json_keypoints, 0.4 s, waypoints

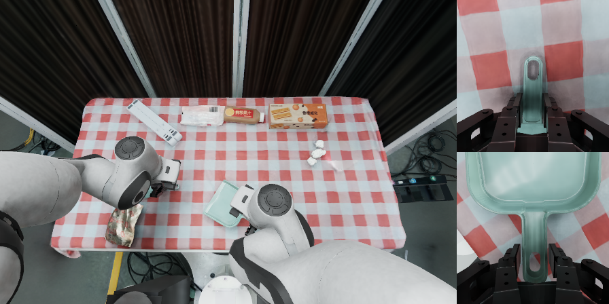R 288 -129 61, 0 1 -100, 86 -51 0, 31. L 414 196 21, 0 0 -100, -99 13 0, 20. Camera 181 -47 886, 39 1 -92, 2 -100 -1
{"right": {"points": [287.4, -130.5, 180.6, 265.8, -115.8, 60.7, 309.6, -141.8, 60.5]}, "left": {"points": [414.2, 196.5, 140.6, 394.4, 199.0, 20.6, 434.3, 194.0, 20.6]}}

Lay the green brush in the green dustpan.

{"right": {"points": [297.7, -125.4, 166.8, 288.1, -120.8, 46.9, 305.4, -131.1, 46.8]}, "left": {"points": [414.1, 196.5, 140.6, 404.3, 197.6, 20.6, 424.2, 195.1, 20.6]}}
